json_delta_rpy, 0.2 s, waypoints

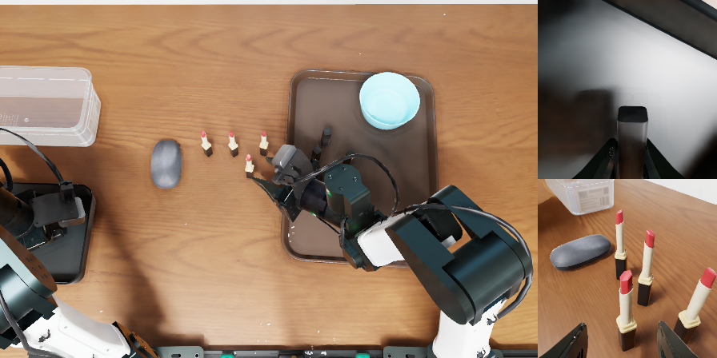R 334 48 80, 53 80 -29, 83 -56 -1, 41. L 223 447 36, -8 -8 -99, -91 -39 11, 14. Camera 26 42 908, 34 0 -94, 0 -100 0

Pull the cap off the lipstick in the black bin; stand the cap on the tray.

{"right": {"position": {"x": -15.2, "y": -35.4, "z": 58.3}, "rotation": {"roll": 9.8, "pitch": -2.0, "yaw": -4.0}, "grip": 0.54}, "left": {"position": {"x": 24.1, "y": -34.2, "z": 52.3}, "rotation": {"roll": -4.5, "pitch": -3.1, "yaw": 7.4}, "grip": 0.00}}
